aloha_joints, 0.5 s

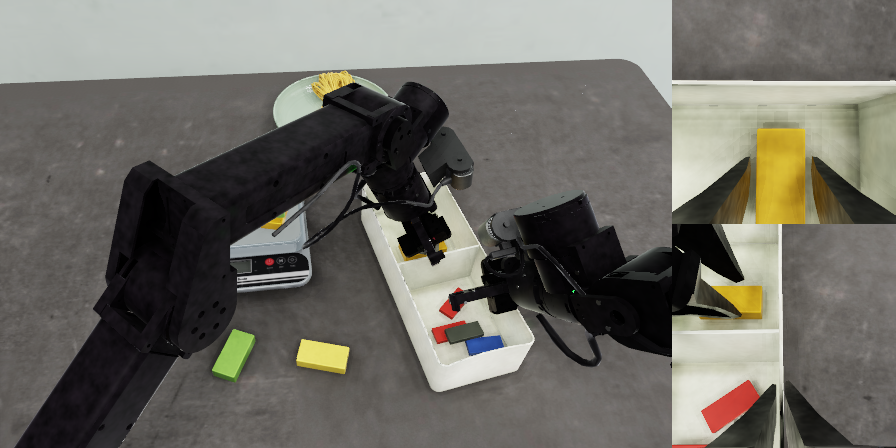R joints 27 71 28 -3 11 11, 301 -196 60, 67 12 -74, 18 -98 0, 5. L joints -44 148 138 -57 13 34, 388 -135 31, 6 -41 -91, -99 -17 1, 36. Camera -73 29 609, 65 -6 -76, -10 -100 0
[-0.767, 2.584, 2.412, -0.999, 0.226, 0.588, 0.41, 0.470, 1.237, 0.491, -0.049, 0.193, 0.186, 0.05]

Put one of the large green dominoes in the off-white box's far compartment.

[-0.753, 2.501, 2.356, -1.031, 0.226, 0.588, 0.40, 0.470, 1.237, 0.491, -0.049, 0.193, 0.186, 0.00]
